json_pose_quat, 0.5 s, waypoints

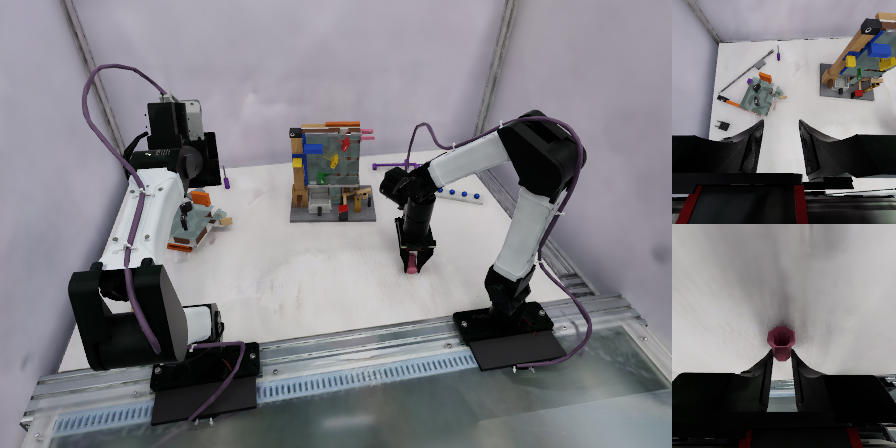R 189 -166 22, 11 -1 -99, -16 -99 -1, 25. L 287 290 268, 90 -5 -44, -5 -100 0, 54. Camera -472 137 727, 76 -14 -63, -17 -98 0
{"right": {"position": [0.189, -0.166, 0.022], "rotation": [0.002, -0.995, 0.080, -0.057], "gripper": 0.025}, "left": {"position": [0.287, 0.290, 0.268], "rotation": [0.015, 0.849, -0.022, 0.528], "gripper": 0.054}}

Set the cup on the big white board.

{"right": {"position": [0.192, -0.167, 0.056], "rotation": [0.004, -0.995, 0.076, -0.067], "gripper": 0.000}}
